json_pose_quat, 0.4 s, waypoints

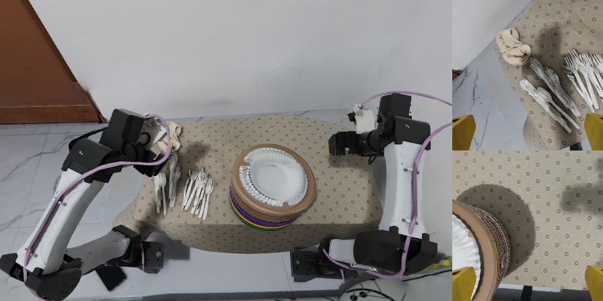R 284 -331 281, 42 12 -90, 12 -99 -8, 84. L 227 238 301, 59 -11 -80, -51 -82 -26, 84. Camera -159 19 965, 51 1 -86, 5 -100 2
{"right": {"position": [0.284, -0.331, 0.281], "rotation": [0.051, -0.974, -0.051, -0.216], "gripper": 0.084}, "left": {"position": [0.227, 0.238, 0.301], "rotation": [0.042, -0.901, 0.297, -0.313], "gripper": 0.084}}

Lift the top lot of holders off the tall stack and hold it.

{"right": {"position": [0.294, -0.294, 0.262], "rotation": [0.121, -0.953, -0.147, -0.237]}, "left": {"position": [0.205, 0.159, 0.299], "rotation": [0.105, -0.774, 0.498, -0.376]}}
